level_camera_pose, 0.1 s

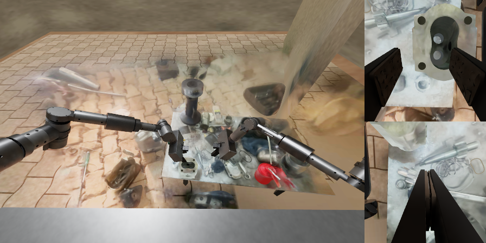R 184 778 442, -41 91 0, 8 3 100, 0. L 7 786 434, 34 94 -2, -6 0 -100, 50. Base. Camera 919, 0 74 67, 100 0 0
R546695361459591500508503600000 L502696359534594498494500400050 B500500500

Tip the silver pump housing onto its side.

L502696359534594498494500400049
